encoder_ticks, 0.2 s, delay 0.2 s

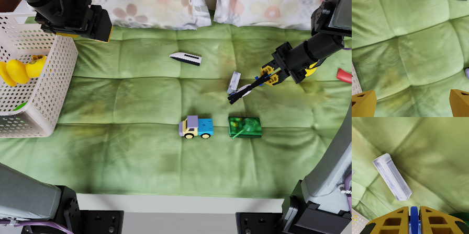R joints -15 114 82 -55 -33 34, 388 -238 63, 18 51 -84, -69 -54 -48, 6. L joints -2 85 90 -70 9 11, 334 190 243, 40 -18 -90, -28 -96 7, 63. Camera -76 1 547, 56 2 -83, 2 -100 -1
1881,3348,2981,1423,1676,2434,6,2022,3018,3074,1247,2155,2172,63

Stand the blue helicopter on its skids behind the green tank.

1790,3307,2975,1303,1687,2500,1,2022,3018,3074,1247,2155,2172,64
